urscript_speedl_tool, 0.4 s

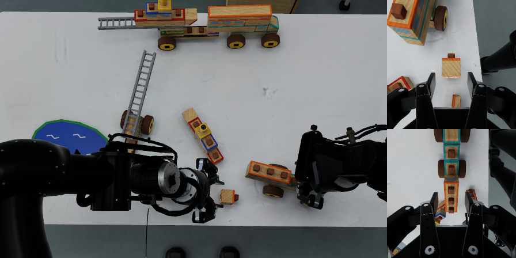R 225 828 120, -24 97 8, -25 2 -97, 46. L 59 916 87, 50 87 -3, -8 1 -100, 50. Camera 1005, 0 97 26, 100 0 0

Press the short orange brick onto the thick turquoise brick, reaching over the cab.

speedl(in_tool([0.000, 0.000, 0.000, 0.00, 0.00, 0.00]), a=5) # right
rq_move(121) # right
speedl(in_tool([0.002, 0.001, 0.000, 0.00, 0.00, 0.00]), a=5) # left
rq_move(112) # left
